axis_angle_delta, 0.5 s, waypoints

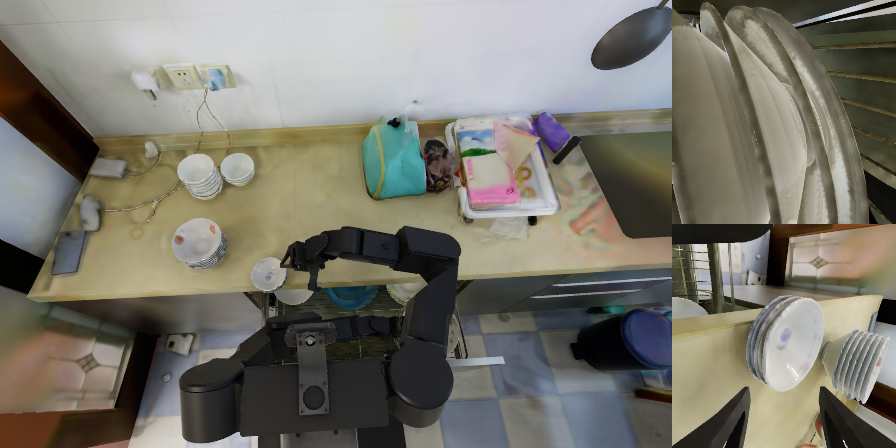R 339 75 96, -6 74 -67, -6 67 74, 48. L 192 -303 -259, -6 -85 -53, 4 53 -85, 89. Camera -11 -49 1021, 46 -2 -89, -7 -100 -1

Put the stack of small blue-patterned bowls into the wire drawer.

right position: -0.1 0.8 -3.0; rotation: -0.25 0.96 0.10 0.2; gripper: 4.8
left position: 0.1 3.3 2.9; rotation: 1.00 -0.06 -0.02 5.9; gripper: 9.1
